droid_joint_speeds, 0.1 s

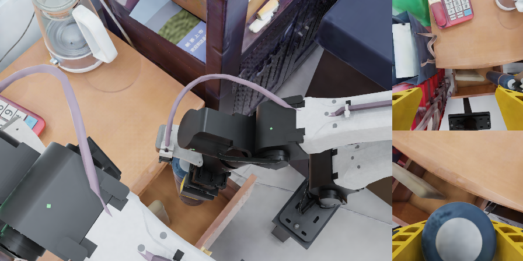R joints 35 60 31 -31 3 4, 208 -10 70, 43 25 -87, 51 -86 0, 63. L joints 10 76 92 -83 6 14, 267 179 276, 39 -3 -92, -9 -100 -1, 94. Camera 39 172 833, 25 -29 -92, -76 -65 0

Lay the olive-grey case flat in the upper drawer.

[-0.16, -0.03, 0.85, -0.86, -0.06, -0.06, 0.77, -0.24, -0.05, -0.48, 0.16, -0.13, 0.70, 0.00]
